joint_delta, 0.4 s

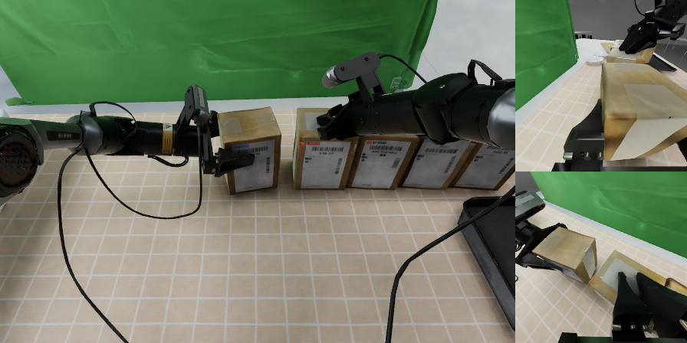R joints 12 102 -67 64 17 -73, 463 -117 154, 67 44 -60, 55 -84 0, 22. L joints -6 132 -85 90 -66 -51, 456 38 103, 19 -94 -27, -98 -20 2, 80. Camera 14 1 519, 67 2 -75, 0 -100 -2

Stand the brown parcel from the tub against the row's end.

R500500500500500500499 L502492495495498498482
